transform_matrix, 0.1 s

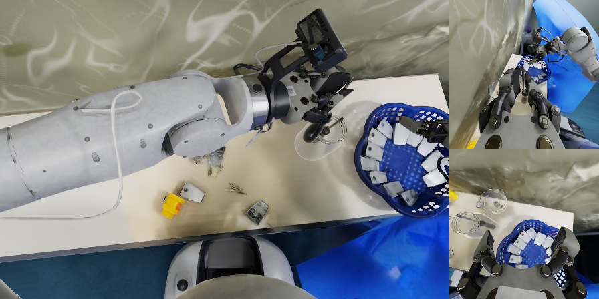R 444 -425 229, 79 21 -58, 27 -96 1, 121. L 419 -166 394, 23 -95 -22, -95 -27 15, 5. Camera 233 27 797, 22 -1 -97, -2 -100 0
right matrix: 0.556 0.268 0.787 0.444 0.165 -0.963 0.212 -0.425 0.815 0.012 -0.580 0.229; gripper: 0.121
left matrix: 0.200 -0.952 0.232 0.419 -0.179 -0.269 -0.947 -0.166 0.963 0.148 -0.224 0.394; gripper: 0.005

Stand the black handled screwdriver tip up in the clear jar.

right matrix: 0.556 0.268 0.787 0.444 0.165 -0.963 0.211 -0.425 0.815 0.013 -0.580 0.229
left matrix: 0.061 -0.981 0.183 0.415 -0.148 -0.190 -0.971 -0.213 0.987 0.032 -0.157 0.408; gripper: 0.000
